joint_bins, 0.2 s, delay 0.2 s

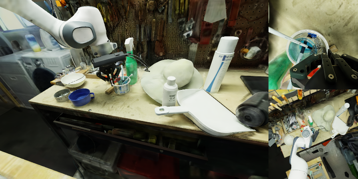R joints -15 17 -14 -118 3 139 -68, 531 -288 61, 3 -5 -100, -61 79 -6, 8. Camera 63 -571 365, 79 27 -55, 27 -96 -8

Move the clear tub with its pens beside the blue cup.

128 125 127 130 127 124 128 1
